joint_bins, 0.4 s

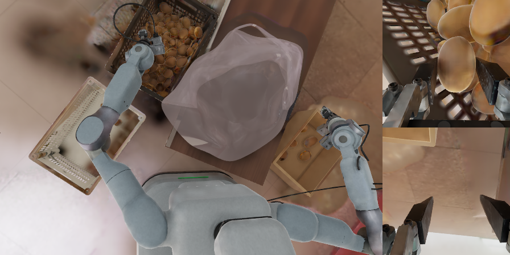R joints 20 -17 -64 114 -55 30 -54, 368 -614 418, 41 -40 -82, 59 80 -10, 56. L joints -2 -57 52 -58 -4 30 31, 746 230 253, 59 -3 -81, -80 -20 -57, 40. Camera 308 200 1468, -1 -15 -99, -2 -99 15

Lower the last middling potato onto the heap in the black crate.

128 128 128 128 128 128 128 142 128 128 128 128 128 128 128 0
